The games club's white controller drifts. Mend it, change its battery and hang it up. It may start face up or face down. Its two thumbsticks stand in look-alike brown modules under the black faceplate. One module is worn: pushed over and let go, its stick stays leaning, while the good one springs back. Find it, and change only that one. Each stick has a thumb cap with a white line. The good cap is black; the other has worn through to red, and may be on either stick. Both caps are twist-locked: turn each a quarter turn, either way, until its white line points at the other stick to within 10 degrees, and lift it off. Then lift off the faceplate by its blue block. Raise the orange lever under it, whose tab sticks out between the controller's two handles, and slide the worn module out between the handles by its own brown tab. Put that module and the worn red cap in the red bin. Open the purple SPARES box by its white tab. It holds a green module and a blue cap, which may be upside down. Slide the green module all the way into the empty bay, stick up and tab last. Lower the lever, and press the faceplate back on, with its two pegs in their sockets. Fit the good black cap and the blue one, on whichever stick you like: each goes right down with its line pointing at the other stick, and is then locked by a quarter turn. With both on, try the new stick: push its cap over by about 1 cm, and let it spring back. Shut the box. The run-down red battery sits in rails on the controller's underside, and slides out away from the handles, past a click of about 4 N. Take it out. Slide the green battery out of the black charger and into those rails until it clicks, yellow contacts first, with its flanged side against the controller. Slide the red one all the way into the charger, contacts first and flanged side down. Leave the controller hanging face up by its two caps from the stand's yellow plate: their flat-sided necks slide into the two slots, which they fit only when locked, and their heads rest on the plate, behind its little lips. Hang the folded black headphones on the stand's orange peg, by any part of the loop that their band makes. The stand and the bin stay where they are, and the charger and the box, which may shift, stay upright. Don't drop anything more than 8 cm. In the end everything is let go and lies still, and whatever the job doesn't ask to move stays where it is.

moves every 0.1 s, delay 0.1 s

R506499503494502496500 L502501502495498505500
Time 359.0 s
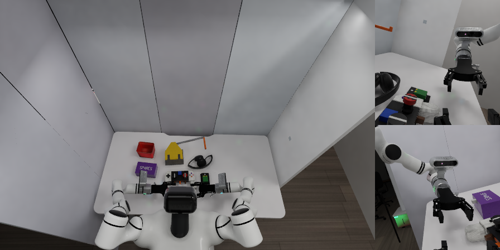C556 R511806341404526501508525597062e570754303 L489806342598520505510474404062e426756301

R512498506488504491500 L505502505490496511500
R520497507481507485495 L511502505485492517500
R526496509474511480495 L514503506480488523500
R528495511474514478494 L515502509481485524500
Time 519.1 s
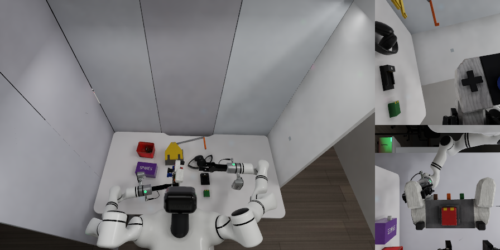C556 R522759358400500504500400500050e589741308 L493784341599501517505403477037e410755281

L503489500501501495490
L502492500501501497490
L501493500
L501494500
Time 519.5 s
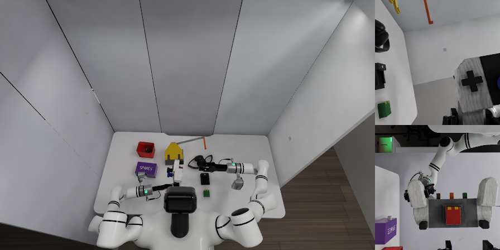C556 R522759358400500504500400500050e589741308 L494782341599497516500402478037e412756283

L501494500
L501494501
L501495500
L500497500
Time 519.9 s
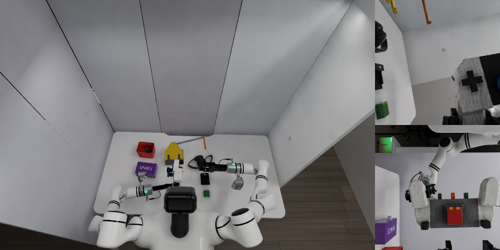C556 R522759358400500504500400500050e589741308 L494781341599495515499403477037e412756284

hold
hold
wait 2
R494500499
R488500499501501500500
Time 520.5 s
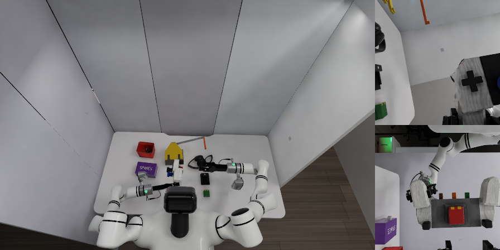C556 R521758358400500504500400500050e589742307 L495780341599495515498403477037e412756284

R477501498502503502500
R469502497502504503500
R474502496501503502500
R482501498
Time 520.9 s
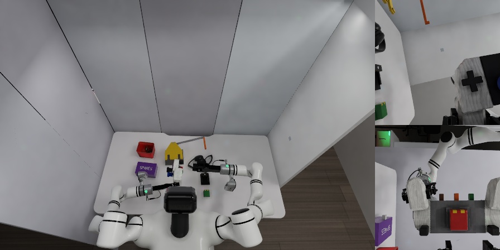C556 R512759357400498507502400496050e586747302 L495780341599495515498403477037e412756284

R492500500
R498500500
hold
hold
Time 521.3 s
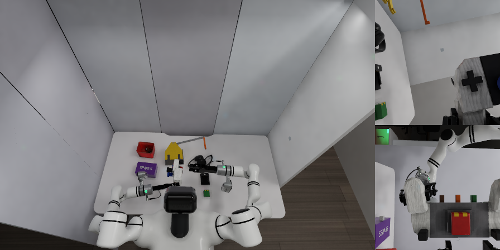C556 R508759357400497508502400496050e585749300 L494780341599495515498403477037e412756284

R493500494
R486501487
R490501490
R492501494
R489500494
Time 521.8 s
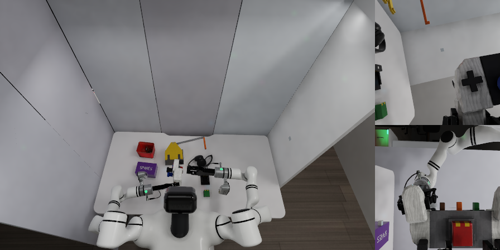C556 R505759354400498508502400496050e584751296 L494780341599495515498403477037e412756284

R488501493
R491500494
R493500496
R494500498
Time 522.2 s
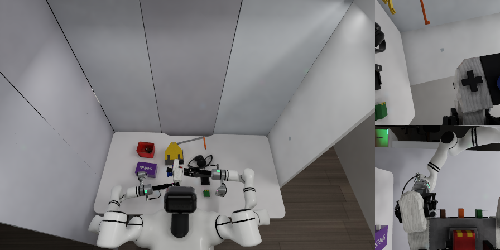C556 R500759351400498508502400496050e582753293 L494780341599495515498403477037e412756284

R494500500
R494500500
R494500500
R493499500
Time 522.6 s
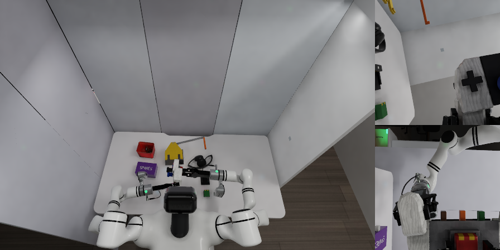C556 R498759351400498508502400497050e581754292 L494780341599495515498403477037e412756284

R495499501
R498499500
hold
R499500500500500500460
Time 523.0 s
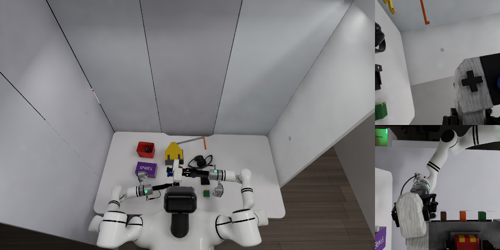C556 R497759351400497508502400497050e580754292 L494780341599495515498403477037e412756284

R499500500500500500460
R499500500500500501463
R500500500500500501468
R500500500500500500468e504498499
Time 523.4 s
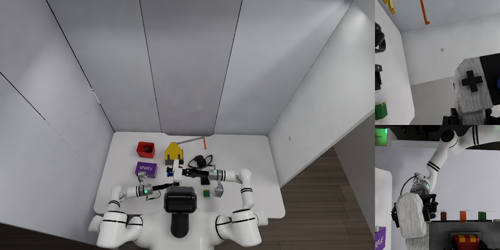C556 R496759351400497509503400497033e580754292 L494780341599495515499403477037e412756284

R500499500500500500468e505498499
hold
hold
hold
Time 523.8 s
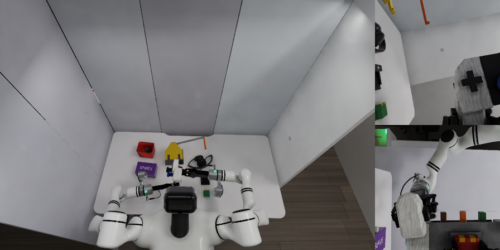C556 R496759351400497508503400497033e581754293 L494780341599495515498403477037e412756284

hold
R501500504
R501500507
R501500510
R501499513
R501499514
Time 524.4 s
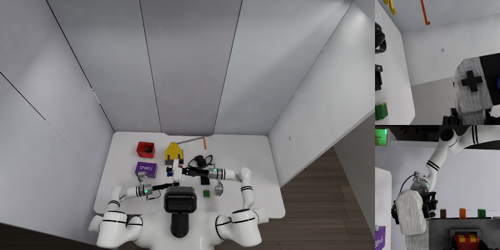C556 R497759353400497508503400497033e581753295 L494780341599495516499403477037e412756284

R501499515
R501499514
R501499511
R500499509
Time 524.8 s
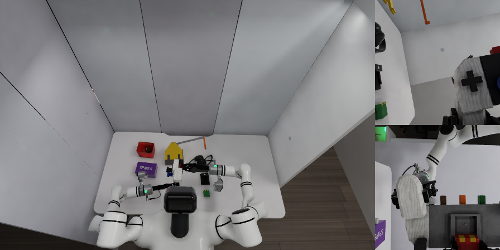C556 R497759358400497509503400497033e580751300 L494780341599495515499403477037e412756284

R500499506
R500499505
R500500505
R500499506
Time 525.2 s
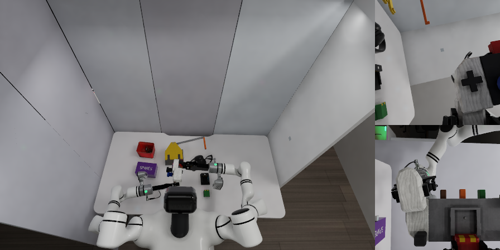C556 R497759361400497509503400497033e580750303 L494780341599495515498403477037e412756284

R501499506
R501499506
R500500504
R499499502
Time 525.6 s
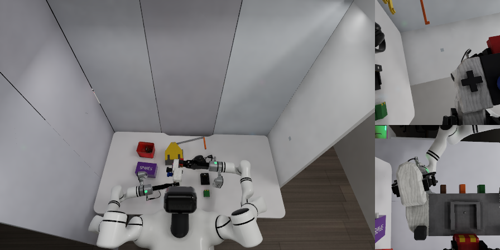C556 R498759363400497509503400497033e580749305 L494780341599495515498403477037e412756284

hold
hold
R511501500499500499490
R522502499497500498490
R523512501483501493490
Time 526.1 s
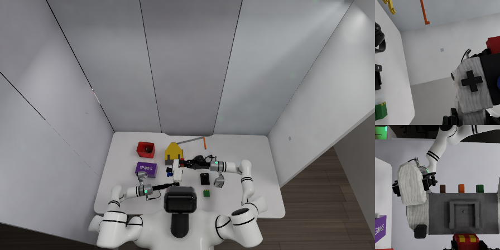C556 R500759363400498508502400498033e581748306 L494780341599495515498403477037e412756284

R519521502471502488490
R516526503467503484490
R516528504465505482490
R516528504465508482490
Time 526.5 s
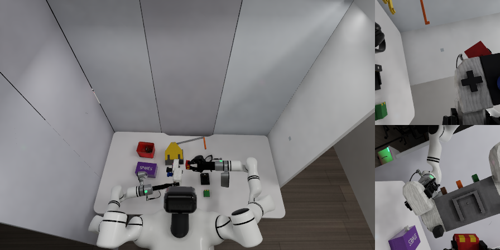C556 R507767363402518508487410542033e589744306 L494780341599495515498403477037e412756284

R515527504466511482490
R515527504467513482490e511488504
R516526505468515482490e508487508
R515526504470517482490
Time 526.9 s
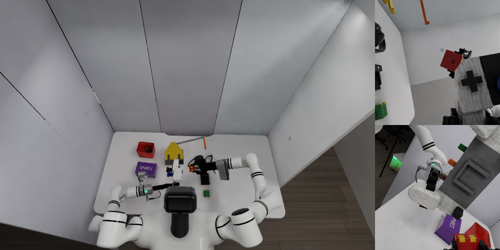C556 R513778364411546507481451585033e595738307 L494780341599495515498403477037e412756284

R515526504471519482490
R515526505472521482490
R515525506474523481490
R515524505476525481490
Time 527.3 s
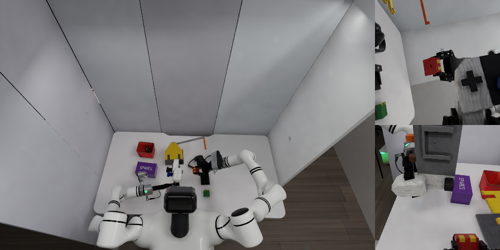C556 R519790365428569504505499600033e597731312 L494780341599495515498403477037e412756284

R515524505478526481490
R515525505480528481490
R513524504482529481490e484496518
R513527500485530481490e482502515
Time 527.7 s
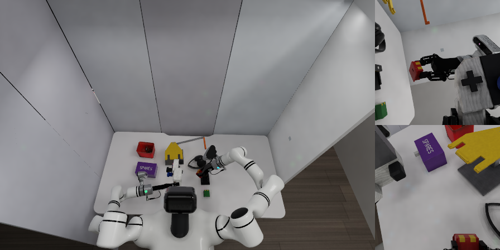C556 R526800366451587502550526583033e595726319 L494780341599495515498403477037e412756284

R511532494486530481490
R511535490488531481490
R511537489490533481490
R511538485493530483490
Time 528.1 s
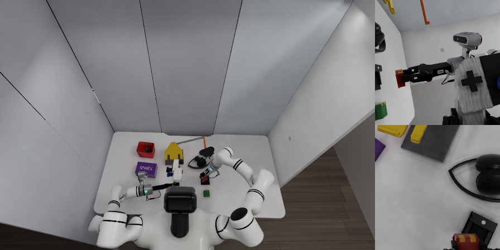C556 R531812364475597500585522547033e588727324 L494780341599495515498403477037e412756284

R509537484496528484490
R505527487498519488490
R501516491499510493490
R500507497500505497490e491509497
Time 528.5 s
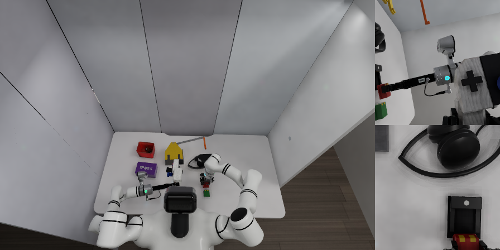C556 R536827358498600498600502505033e578733326 L494780341599495515498403477037e412756284

R500503499e496506497
R500502498
R501501498
hold
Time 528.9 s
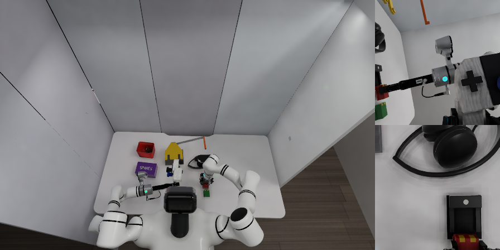C556 R536828358500600498600500502033e576735325 L494780341599495515498403477037e412756284

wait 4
R500502501500500500509
R500503502
R499504503
R498504504
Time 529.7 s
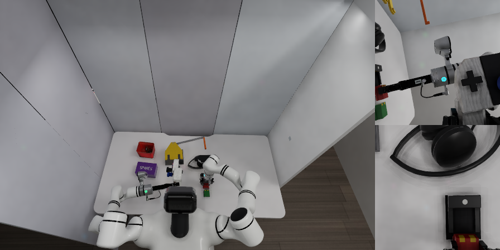C556 R537829358500600498600500502034e576735325 L494780341599495515498403477037e412756284

R498502504
R498501504
R499501506
R499501506
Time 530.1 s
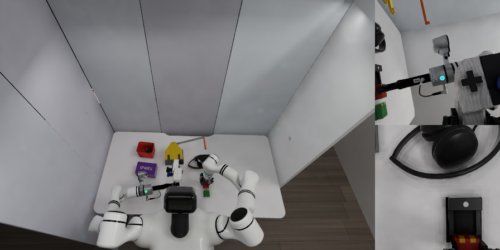C556 R536830358500600498600500503034e575735325 L494780341599495515498403477037e412756284

R499501506
R499501507
R499500507
R499500504
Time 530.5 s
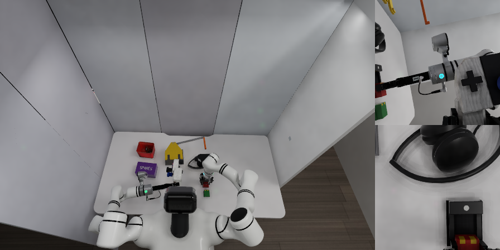C556 R536830360500600497600500502034e574735326 L494780341599495515498403477037e412756284

R499500502
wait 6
R500500502
R500500504
R500500505
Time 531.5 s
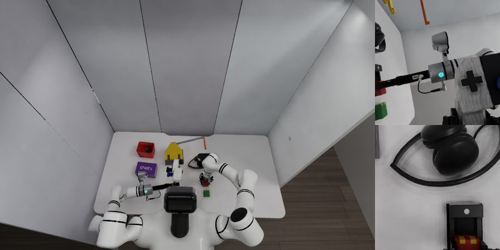C556 R536830361500600498600500503034e573735327 L494780341599495515498403477037e412756284

R499500506
R499500506
R499500506
R499500505
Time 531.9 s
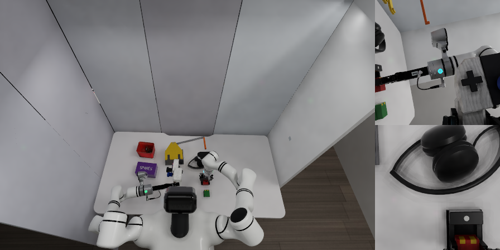C556 R536830364500600498600500503034e571734328 L494780341599495515498403477037e412756284

R499500506
R499500506
R499500506
R499500505
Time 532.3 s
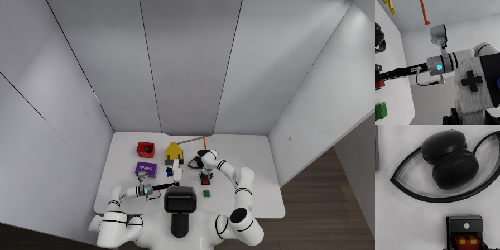C556 R536830367500600498600500503034e569733329 L494780341599495515498403477037e412756284

R499500505
R499500503
R499500503
R500500504
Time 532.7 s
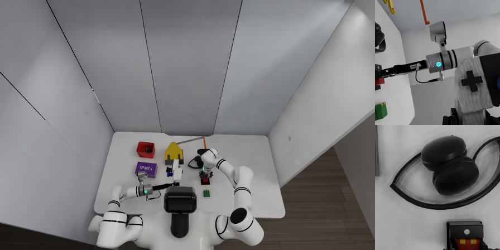C556 R536830369500600498600500503034e568732330 L494780341599495515498403477037e412756284

R500500504
R499500503
hold
hold
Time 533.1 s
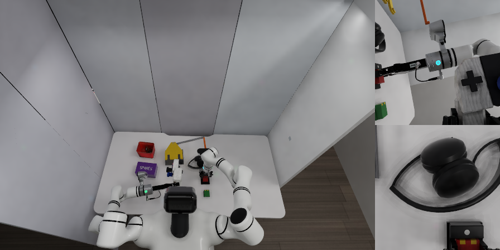C556 R536830369500600498600500502034e567732330 L494780341599495515498403477037e412756284

hold
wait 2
R500500501500500500514
R500500501500500500513
R500500498500500500508
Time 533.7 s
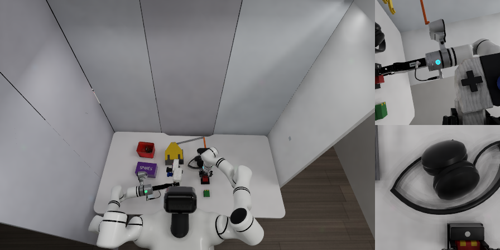C556 R536830370500600498600500503042e567732330 L494780341599495515498403477037e412756284

R501500498
R502500498
R502500499
R501490494
